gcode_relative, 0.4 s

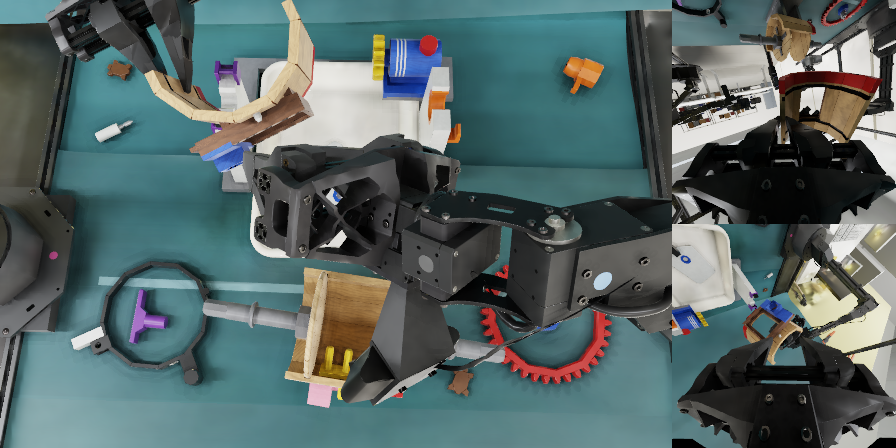R -5 46 388, 49 70 -52, -38 71 60, 47. L 97 155 323, -82 -44 -37, 39 -90 20, 8. Camera -176 0 785, 30 2 -95, 3 -100 -1

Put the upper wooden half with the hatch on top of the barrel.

T1 G91 G1 X-0.1 Y0.8 Z-1.3 A0.0 B0.2 C0.1 S47.6
T2 G91 G1 X-11.0 Y-11.1 Z11.5 A-24.4 B2.2 C-1.8 S0.0
